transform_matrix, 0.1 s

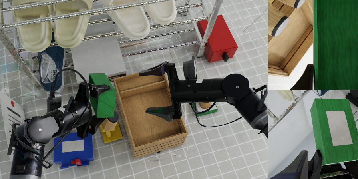R 338 -29 301, 34 86 -38, -70 -3 -71, 99. L 339 93 293, 43 -69 -58, 60 -26 76, 76. Camera 19 79 997, 43 -10 -90, -22 -98 0
right matrix: 0.621 -0.704 0.345 0.338 -0.509 -0.027 0.860 -0.029 -0.596 -0.710 -0.375 0.301; gripper: 0.099
left matrix: 0.674 0.598 0.434 0.339 0.674 -0.256 -0.693 0.093 -0.303 0.760 -0.575 0.293; gripper: 0.076

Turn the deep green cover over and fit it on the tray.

right matrix: 0.622 -0.703 0.345 0.338 -0.509 -0.028 0.860 -0.029 -0.596 -0.710 -0.375 0.301; gripper: 0.100
left matrix: 0.630 0.639 0.442 0.334 0.656 -0.133 -0.743 0.073 -0.416 0.758 -0.503 0.303; gripper: 0.065
